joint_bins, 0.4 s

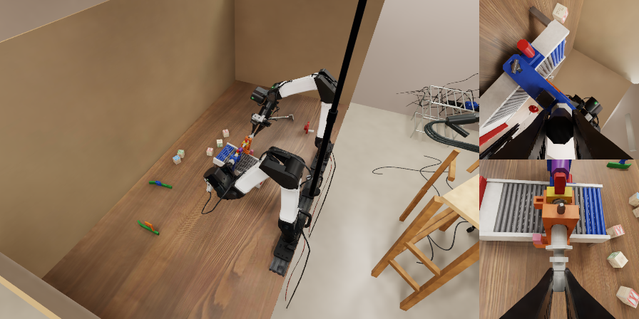R joints -1 95 66 -45 -39 -87, 342 -145 141, 21 63 -74, 97 -6 23, 12. L joints 2 95 38 19 63 -82, 353 111 139, 39 -88 -27, 52 -4 85, 23. Camera -65 832 1046, 31 -62 -72, -90 -44 0

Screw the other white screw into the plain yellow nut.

128 128 128 127 128 127 0 128 128 128 128 128 127 0
